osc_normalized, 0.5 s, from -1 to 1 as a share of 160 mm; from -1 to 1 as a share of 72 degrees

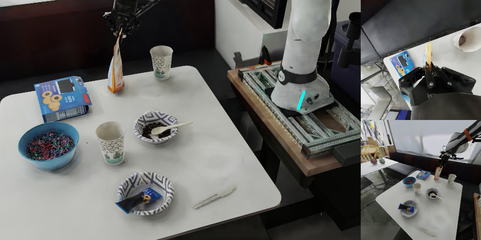R 550 -296 204, 24 -9 -97, -91 33 -26, 9. Camera 737 934 852, -25 -73 -64, -95 32 1

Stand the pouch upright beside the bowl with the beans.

[-0.152, 0.609, 0.025, 0.001, -0.002, -0.343, 0.82]
